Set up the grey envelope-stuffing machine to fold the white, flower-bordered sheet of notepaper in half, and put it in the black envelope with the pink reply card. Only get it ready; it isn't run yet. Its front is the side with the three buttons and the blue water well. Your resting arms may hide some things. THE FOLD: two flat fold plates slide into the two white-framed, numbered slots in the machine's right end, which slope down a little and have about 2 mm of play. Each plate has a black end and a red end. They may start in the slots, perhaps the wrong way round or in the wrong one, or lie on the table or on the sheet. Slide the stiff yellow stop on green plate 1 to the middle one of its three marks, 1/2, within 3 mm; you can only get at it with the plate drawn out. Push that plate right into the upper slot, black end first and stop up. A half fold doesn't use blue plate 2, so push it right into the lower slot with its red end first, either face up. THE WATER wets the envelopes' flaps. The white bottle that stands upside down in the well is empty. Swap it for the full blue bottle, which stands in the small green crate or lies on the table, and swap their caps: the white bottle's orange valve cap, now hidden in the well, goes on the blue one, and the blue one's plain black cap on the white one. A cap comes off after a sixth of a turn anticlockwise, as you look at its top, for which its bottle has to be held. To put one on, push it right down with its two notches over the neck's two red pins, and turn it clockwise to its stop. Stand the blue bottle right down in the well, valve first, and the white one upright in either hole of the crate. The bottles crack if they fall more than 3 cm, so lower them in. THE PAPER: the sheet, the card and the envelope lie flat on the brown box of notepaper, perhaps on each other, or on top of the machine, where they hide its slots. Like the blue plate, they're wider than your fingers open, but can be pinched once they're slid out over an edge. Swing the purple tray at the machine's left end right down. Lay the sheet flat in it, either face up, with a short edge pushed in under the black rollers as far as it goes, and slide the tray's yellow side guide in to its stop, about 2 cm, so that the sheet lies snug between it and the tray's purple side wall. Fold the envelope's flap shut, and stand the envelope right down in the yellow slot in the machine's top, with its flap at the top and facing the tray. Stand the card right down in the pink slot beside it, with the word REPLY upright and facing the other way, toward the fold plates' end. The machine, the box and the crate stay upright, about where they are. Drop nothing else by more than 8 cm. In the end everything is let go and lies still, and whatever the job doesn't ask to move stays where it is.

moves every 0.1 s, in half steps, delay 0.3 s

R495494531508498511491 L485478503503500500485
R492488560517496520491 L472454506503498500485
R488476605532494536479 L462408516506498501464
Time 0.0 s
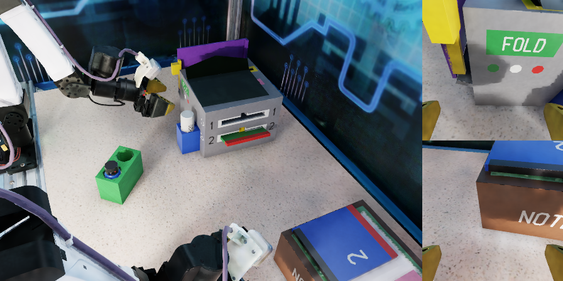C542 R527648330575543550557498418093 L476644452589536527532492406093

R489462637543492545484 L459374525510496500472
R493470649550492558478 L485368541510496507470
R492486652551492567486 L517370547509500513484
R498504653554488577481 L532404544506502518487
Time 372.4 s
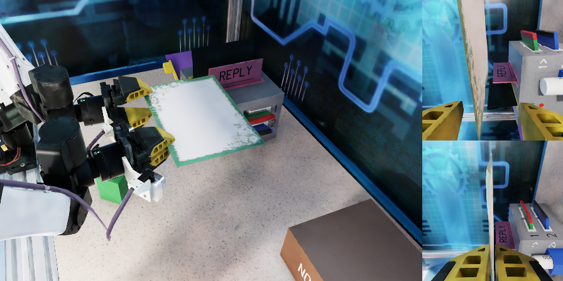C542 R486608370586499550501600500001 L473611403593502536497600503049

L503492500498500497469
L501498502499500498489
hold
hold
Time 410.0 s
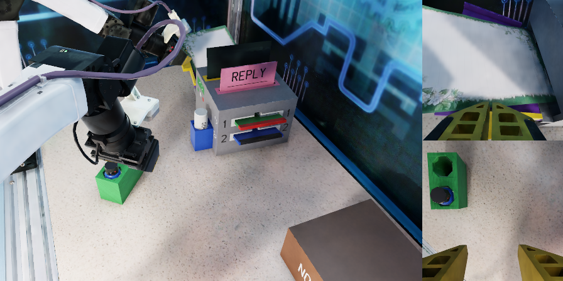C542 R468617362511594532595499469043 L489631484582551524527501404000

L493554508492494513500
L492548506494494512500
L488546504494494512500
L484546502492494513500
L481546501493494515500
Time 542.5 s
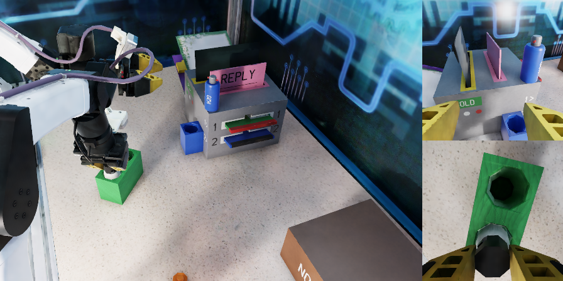C542 R450643382501597524600501492026 L475614433599509510510500401057

R500504497
R500504497
R500504497
R499504498
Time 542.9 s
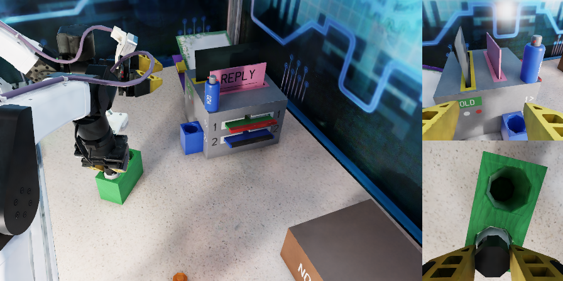C542 R450644383501597524600501492026 L475614433599509510510500401057

hold
R499502496
R500502497
R499502496
R499502496
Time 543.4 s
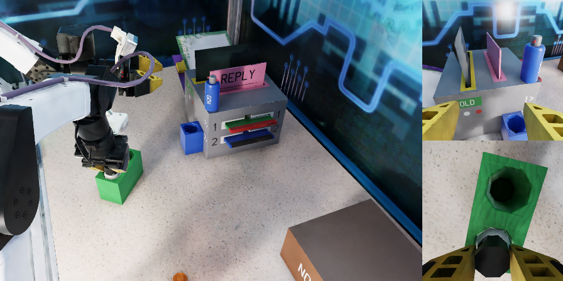C542 R450644383501597524600501492026 L475614433599509510510500401057

R499502496
R499502496497502500519
R499502496497502500519
R501502494497502500516
R502500496
hold
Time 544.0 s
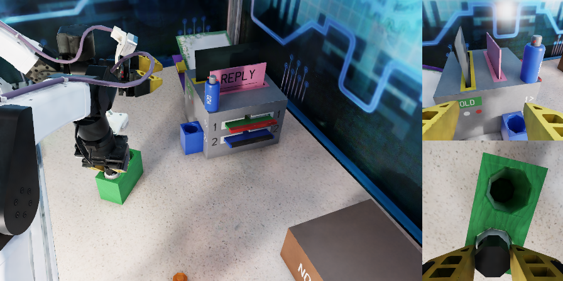C542 R450644383501597524600501492043 L475614433599509510510500401057

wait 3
R500482497
R502464496
R502446496
R501426502
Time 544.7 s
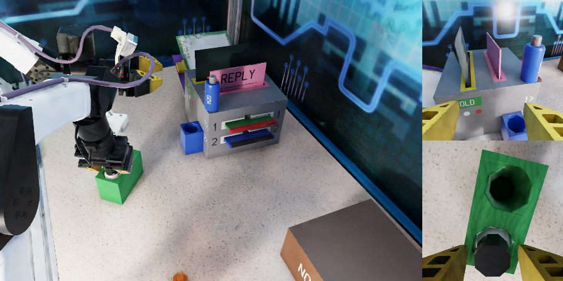C542 R450645382501597523600500492044 L475614433599509510510500401057

R500420503507500500500
R500418497507500500500
R499434496507500500500
R499446496507500500500
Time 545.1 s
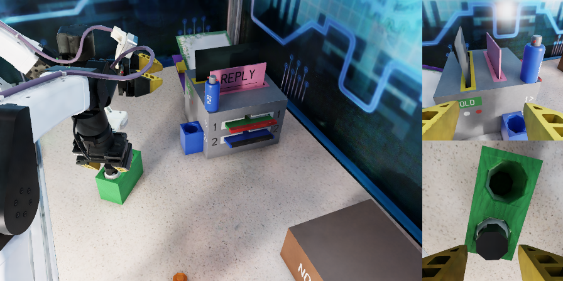C542 R450640381501598521600500492044 L475614433599509510510500401057

R527466483505490496500
R556476471504480492500
R593492444501462487500
R616506418495450484500
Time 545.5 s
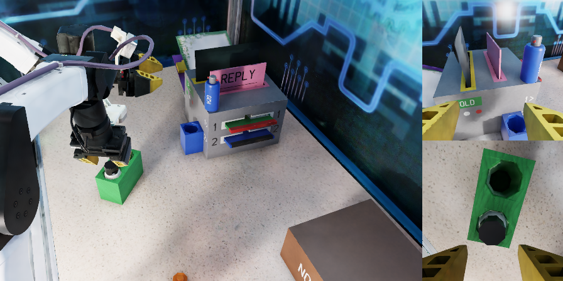C542 R450637380501598518600500492044 L475614433599509510510500401057

R616512405494436485500 L522500486502494493500
R611514404497428485500 L542498472505488489500
R596516397496422488500 L562502457507482485500
R590518392497418490500 L568500458507474482500
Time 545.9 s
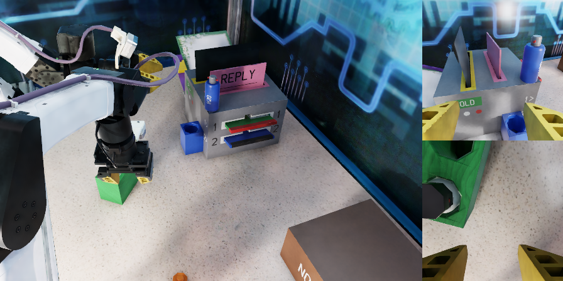C542 R467642366502600509600497506044 L475613433599508511511500401057

R576520387497414492500 L559498462506466478500
R569524380498412494500 L548498460505462476500
R549520395500418497500 L535504460503462478500
R537514411503426498500 L527508463503462480500
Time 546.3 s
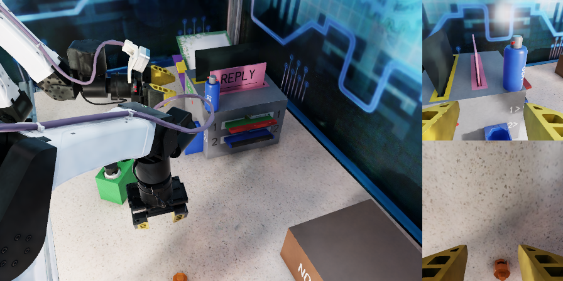C542 R482650345500600500594500535044 L486616422599504514514502401057

R522498456508444494500 L512506489502468486500
R512488489510460493500 L500502510501476492500
R507482510511474492500 L493504520502482496500
R505482511511484492500 L495510516504488502500
